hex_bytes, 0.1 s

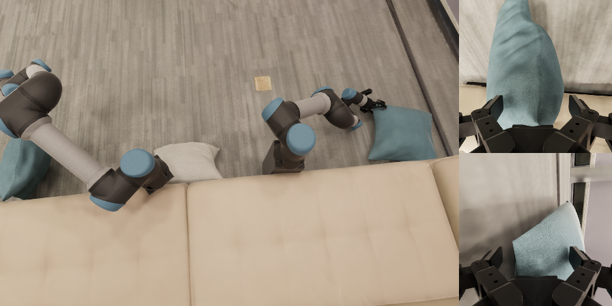R 1008 1464 764, 89 41 -20, 40 -91 -9, 85. L -1086 1198 522, -9 80 -59, 99 14 3, 85. Camera 1534, 0 95 30, 100 0 0

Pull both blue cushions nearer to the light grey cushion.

800800800800800800003800800800800800800004
